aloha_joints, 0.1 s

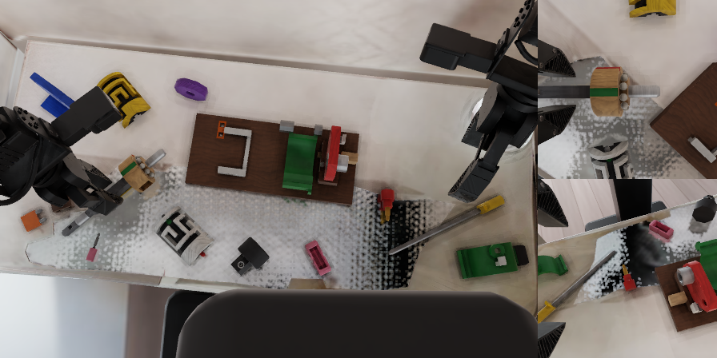R joints -125 -25 158 -105 -90 33 42, 322 -212 130, -42 13 -90, 84 -31 -44, 101. L joints 62 113 22 -119 80 36 -5, 263 300 29, -3 -25 -97, -73 -65 19, 34. Camera 135 36 855, 21 2 -98, 9 -100 0
[1.088, 1.971, 0.379, -2.082, 1.403, 0.637, -0.079, 0.31, -2.184, -0.439, 2.766, -1.826, -1.575, 0.574, 0.734, 0.93]

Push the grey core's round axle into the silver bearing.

[1.089, 1.971, 0.379, -2.082, 1.404, 0.636, -0.079, 0.00, -2.184, -0.439, 2.766, -1.826, -1.575, 0.574, 0.734, 0.93]
